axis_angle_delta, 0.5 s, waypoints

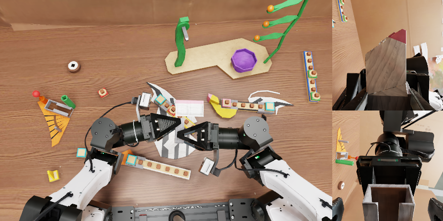R 203 -2 244, 12 99 -1, -16 3 99, 83. L 239 10 251, 15 -99 4, -15 2 99, 38. Camera 44 46 888, 34 -2 -94, -6 -100 0

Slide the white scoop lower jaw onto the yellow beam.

right position: 0.0 0.1 -0.1; rotation: 0.96 0.28 -0.04 0.4; gripper: 0.0
left position: 0.1 0.0 0.0; rotation: 0.96 0.18 0.19 0.3; gripper: 0.0
